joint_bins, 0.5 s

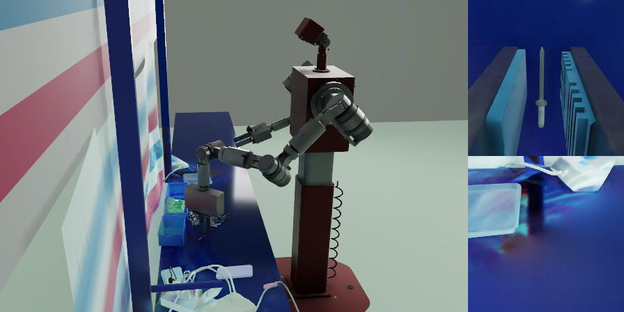R joints 47 -94 81 122 -33 -13 -153, 286 -386 144, 93 0 -37, -1 -100 -3, 74. L joints -136 -83 151 -64 -41 87 82, 475 260 24, 0 1 -100, -78 63 0, 15. Camera 518 1777 866, -9 -93 -34, -100 10 0

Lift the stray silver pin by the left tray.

128 128 128 128 128 128 128 255 135 127 119 126 137 131 132 48
